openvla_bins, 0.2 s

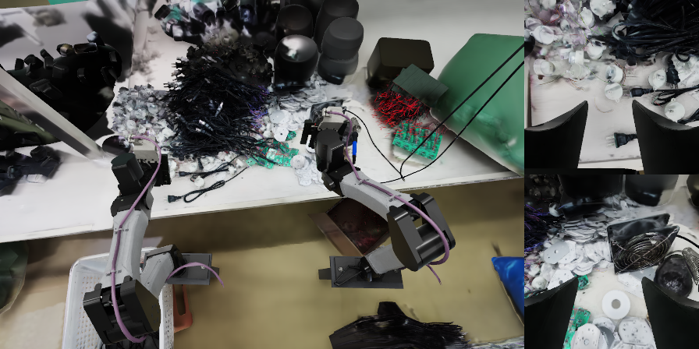R 187 -158 883, 3 -81 58, 100 4 2, 76. L -339 -20 869, -4 -54 84, 100 1 6, 54. Camera 920, -2 -37 -93

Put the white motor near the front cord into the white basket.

127 130 142 129 127 128 221 127 129 135 133 127 128 153
